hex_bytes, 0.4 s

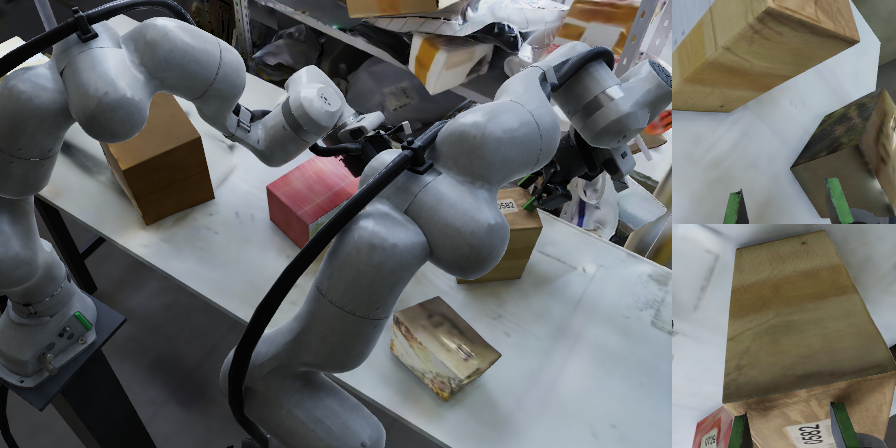R 377 1047 873, -44 90 2, 1 2 -100, 51. L 142 1099 871, 62 56 -56, 1 -71 -70, 51. Camera 1260, 0 79 61, 100 0 0

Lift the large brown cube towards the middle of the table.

9BC8176F3ABB7E46706BC8C48408D481B7FF7F069F
